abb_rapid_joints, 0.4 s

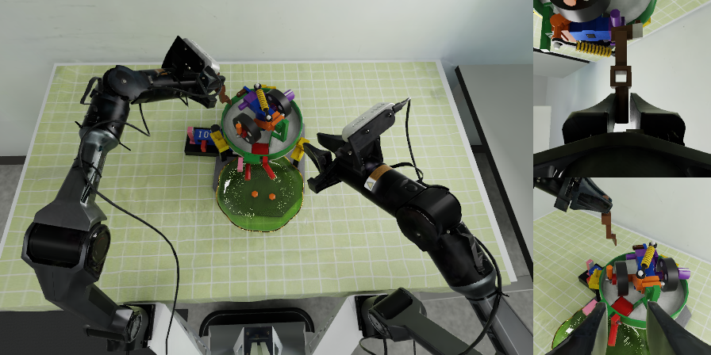R joints 30 59 -67 8 37 -10, 276 -113 381, 73 52 -44, 59 -81 3, 25. L joints -9 106 -105 -49 51 58, 477 73 325, 53 -68 -51, 78 62 -1, 12. Camera -3 1 868, 41 -4 -91, -4 -100 3
T_ROB_R: MoveAbsJ [29.7,58.6,-66.7,7.7,36.9,-9.8], vmax, fine, tool0;
T_ROB_R: g_MoveTo 25.4;
T_ROB_L: MoveAbsJ [-9.2,105.6,-104.7,-49.1,51.1,58.2], vmax, fine, tool0;
T_ROB_L: g_MoveTo 12.5;

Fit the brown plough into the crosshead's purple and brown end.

T_ROB_R: MoveAbsJ [30.9,59.3,-65.7,2.9,34.4,-3.6], vmax, fine, tool0;
T_ROB_R: g_MoveTo 26.6;
T_ROB_L: MoveAbsJ [-10.0,108.8,-104.0,-48.7,44.8,58.3], vmax, fine, tool0;
T_ROB_L: g_MoveTo 0.0;
